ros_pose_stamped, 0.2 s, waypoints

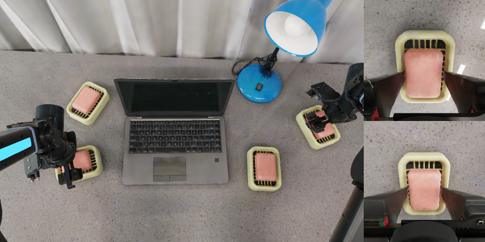R 442 -445 37, 0 1 -100, -32 95 1, 62. L 339 278 39, 0 -1 -100, -96 -27 0, 61. Camera 152 -3 844, 36 -2 -93, -2 -100 2
right_pose: {position: {x: 0.4419, y: -0.4448, z: 0.0366}, orientation: {x: 0.162, y: -0.987, z: -0.003, w: 0.001}}
right_gripper: {position: 0.0615}
left_pose: {position: {x: 0.3394, y: 0.2782, z: 0.0394}, orientation: {x: 0.798, y: -0.603, z: 0.002, w: 0.004}}
left_gripper: {position: 0.0612}

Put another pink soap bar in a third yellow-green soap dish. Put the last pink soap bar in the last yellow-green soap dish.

right_pose: {position: {x: 0.4427, y: -0.4449, z: 0.0389}, orientation: {x: 0.160, y: -0.987, z: -0.003, w: 0.001}}
right_gripper: {position: 0.0703}
left_gripper: {position: 0.0702}
